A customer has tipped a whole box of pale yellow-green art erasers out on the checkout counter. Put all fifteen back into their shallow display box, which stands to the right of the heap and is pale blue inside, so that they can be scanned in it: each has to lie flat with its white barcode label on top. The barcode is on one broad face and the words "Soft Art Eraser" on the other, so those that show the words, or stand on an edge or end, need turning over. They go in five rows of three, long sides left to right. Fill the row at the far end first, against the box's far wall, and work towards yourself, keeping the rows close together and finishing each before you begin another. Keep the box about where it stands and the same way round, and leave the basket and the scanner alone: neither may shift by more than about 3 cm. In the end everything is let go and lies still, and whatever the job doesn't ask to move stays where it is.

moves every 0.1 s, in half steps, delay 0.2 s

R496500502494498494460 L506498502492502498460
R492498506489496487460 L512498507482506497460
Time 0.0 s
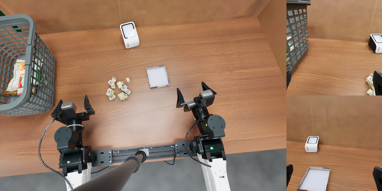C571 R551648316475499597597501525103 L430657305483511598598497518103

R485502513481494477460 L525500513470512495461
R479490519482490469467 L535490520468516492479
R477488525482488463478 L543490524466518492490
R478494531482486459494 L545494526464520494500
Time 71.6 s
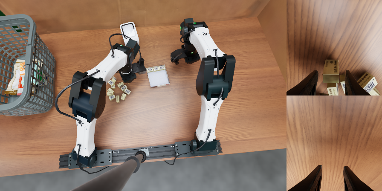C571 R567688366526596504482501598028 L483694342499600499542500409035

L498504496
L498504496
L498504496
L498504496
L498504496
L498504496
L498504496
L498504496
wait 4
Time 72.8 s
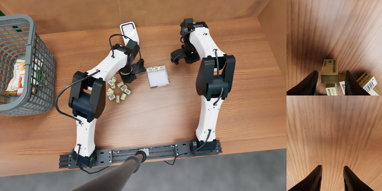C571 R567688366526596504482501598028 L482694342499600498542499409035

L500500500500500500478
L500500500500500500478
L500500500500500500489
L500500500500500500494
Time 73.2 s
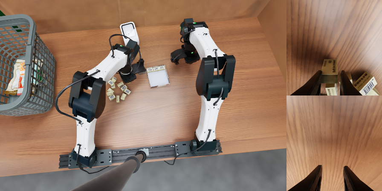C571 R567688366526596504482501598028 L482694342499600498542499409019

L500500500500500500494
L500500500500500500494
L504470508506500496504
L507442516510500495500
L513422525516502493500
L509406528517492489500
L504396530517482487500
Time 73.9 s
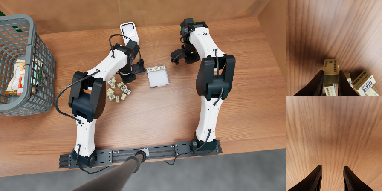C571 R567688366526596504482501598028 L482693341498600497542498409019

L501414516509468482500
L498438506505458480500
L498456500499452480500
L500466494495448480500
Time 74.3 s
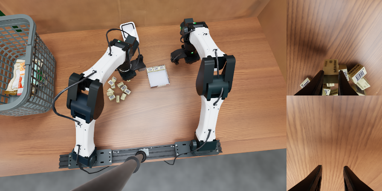C571 R567688366526596504482501598028 L482686342503600497552496415019

L504468494495448478500
L506464494495446478500
L506458498495446478500
L508454502497446478500
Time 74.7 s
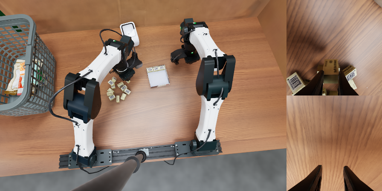C571 R567688365526596504482501598028 L482687339512599491571485432019

L508454502495446478500
L508454500495446478500
L508456500493448480500
L508454500491448480500
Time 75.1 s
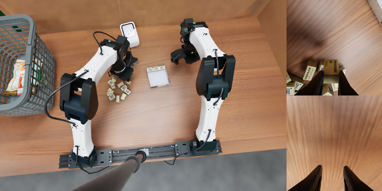C571 R567688365526596504482501598028 L483686337522597489585475454019

L506454500491448480500
L506454500491448480500
R490494494508504500500 L506454500489448479500
R479486487518508503500 L506454500489448479500
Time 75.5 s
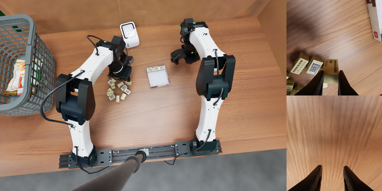C571 R567688365526596504482501598028 L483684336532594487592466480019

R453476474530514505500 L506454500487450479500
R431450471544518510500 L506454500487450481500
R435440481538514510500 L506456504493464486500
R431448475533512512530 L506458504493466486500
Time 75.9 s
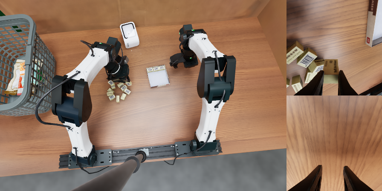C571 R564692362525596512487491599028 L484683334542590486591459507019

R429462472535512516530 L504458504493466484500
R436468467531512514515 L502458504493468486500
R426460464531510518500 L502456504493468486500
R422458466535512522500 L504456504491466486500
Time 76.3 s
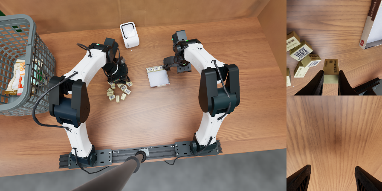C571 R554689357521594526492475596057 L484682333548587486586457526019

R430462466531510522500 L504458504493470486500
R426464464529510525500 L504460504491468486500
R422464464531510530500 L504460502489466485500
R428466466527508527500 L502462502491470486500
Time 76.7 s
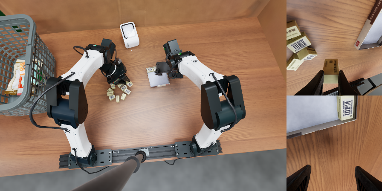C571 R544687352514590540498460591057 L485681333554583486579456543019

R424466464524506531500 L504458504489470485500
R422466462526506535500 L504456504489468485500
R428468462522506533500 L504458504491472486500
R424466460520506535500 L504460504493476488500
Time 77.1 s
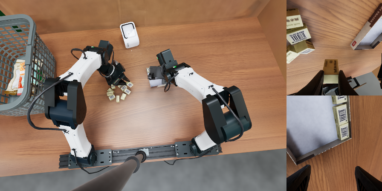C571 R532685347503585552506448585057 L485680332560579486569458559019

R420466462520506539500 L506462506495480488500
R430468464518504537500 L504466506497484490500
R428468462516504539500 L502466508500488492500
R424468460514502543500 L500468510506492494500
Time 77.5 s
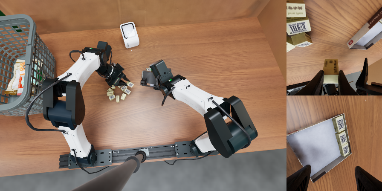C571 R521683341491579561515441579057 L486679331564575486561461569019

R430470462512502539500 L500468510508496496500
R430468460510502543500 L500468508508498496500
R424468458510500547500 L500468508510498497500
R434468463506500540500 L500472508510498497500
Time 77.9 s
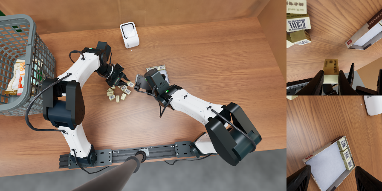C571 R511681336478572566526439575057 L486678331565575487558461571019

R436486459500500538500 L500480506506498498500
R432498457498500538500 L500494502
R442504459496500532500
R450508465492504536500
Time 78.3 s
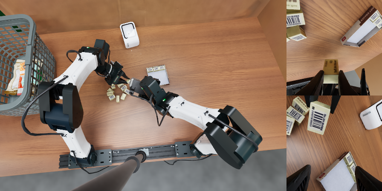C571 R500679331463563569537442573057 L486674332567574491557458570019

R451504474494506544500
R456494490496508540500
R470492503495508528500
R477486513497508520500
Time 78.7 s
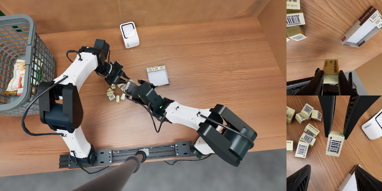C571 R492679328454555570549450572057 L486674332567574491557458570019

R477478517501506518500
R477472519503504516500
R475472519503502514500
R473472521505502512500
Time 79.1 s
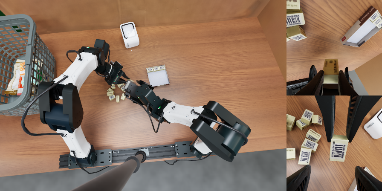C571 R491681329453554570553454571057 L486674332567574491557458570019

R475474523505502512500
R479474521505502510500
R481476515504502508500
R483478511502502508500
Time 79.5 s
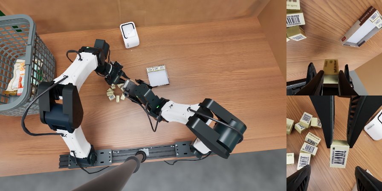C571 R489682331453553570554455571057 L486674332567574491557458570019

R485476511502500508500
R486476509502500508500
R486476509504500508500
R485474511504500508500
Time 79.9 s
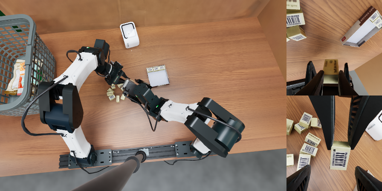C571 R489682331453554570554455571057 L486674332567574491557458570019

R485476511504500508500
R485474511504500508500
R490478509504502506500
R494484506
R498490502
R498492502
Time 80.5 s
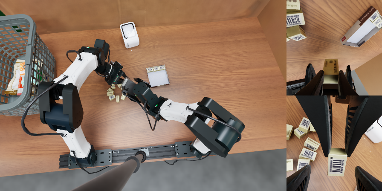C571 R488680332452552571556456570057 L486674332567574491557458570019

R498494502
R498494500
R498496500
hold
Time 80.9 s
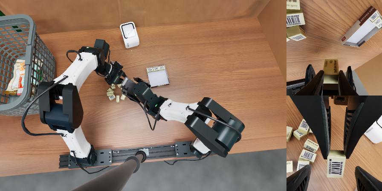C571 R487680332452551571556456570057 L486674332567574491557458570019

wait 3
R500498500500500500460
R500498500500500500460
R500498500500500500476
R500500498500498500493
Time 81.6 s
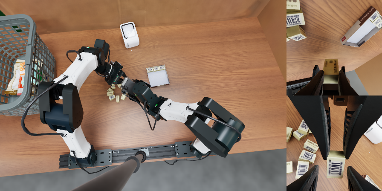C571 R488679333452551571557456570020 L486674332566574491557458570019

R500500498500498502493
R500500498498498502493
L500502500500500500522
L500500500500500500522
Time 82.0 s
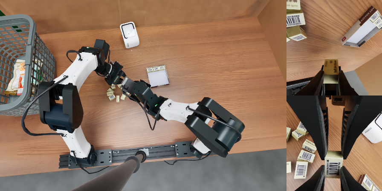C571 R488679333452551571557456570019 L486674332566574491557458570019

L500500500500500500513
hold
R502498500500500500504
hold
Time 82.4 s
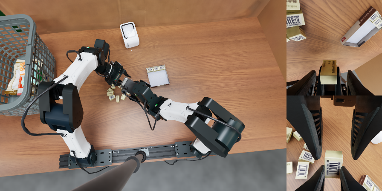C571 R487679332451551571556457570019 L486674332566574491557458570040

R517492485500500498490 L492482508504498498500
R530488469 L483462517508496498500
R537472476499498490504 L468460506512494501500
R535468490497494480500 L456458494520494503500
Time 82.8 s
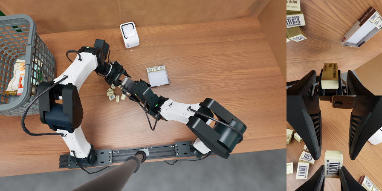C571 R488676331450550571557456570019 L485674333567574492556458571040

R532480510496492468500 L447456477530496505500
R527486529496488462500 L442454467540498508500
R526498541494486458500 L440458463546500510500
R530508546490484455500 L438464459545500514500
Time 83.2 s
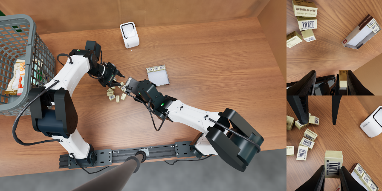C571 R495674330458562567549453574019 L477671330566576502553453571040

R530520548486482453500 L438470457547500516500
R532530546480480453500 L438472457547498518500
R532532544478476455500 L438472457549498520500
R530530546476476459500 L438474459549498522500
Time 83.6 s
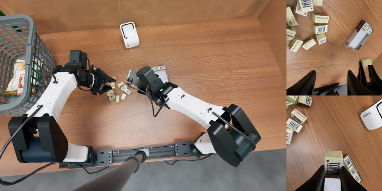C571 R502675337471576558534451581019 L467667323560577521553441561040

R530530546474474461500 L438476459549496524500
R530532546472474465500 L438478459547496526500
R532538546468472466500 L440478461547494530500
R532544544466470468500 L442478465546494532500
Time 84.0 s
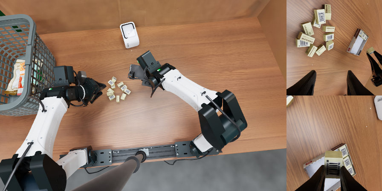C571 R509677344485589543517460590019 L456665316551575543556433549040

R532552542461470472500 L444480465544492534500
R532556540459470476500 L444484465540490534500
R524556533459466482500 L444484467538490536500
R517558525461464486500 L445484469538488538500
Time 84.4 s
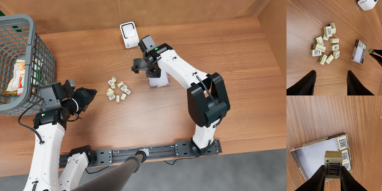C571 R515682350497598521503479598019 L447662310537568563562432538040

R505546512472470491500 L465488480527494529500
R494546502480476495500 L469490482523494529500
R488542493486480497500 L469490484521494527500
R489544489486484497500 L467492480521492527500
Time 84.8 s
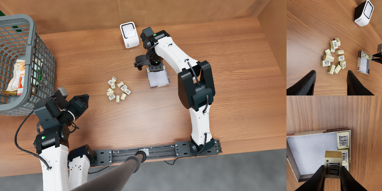C571 R517687354501600507490493599019 L441660306523561576569435531040

R491542486486486495500 L477490487517496523500
R493536488488490495500 L480488491517498523500
R495530488490492498500 L482492491515498523500
R497528490490494498500 L483490489517496525500
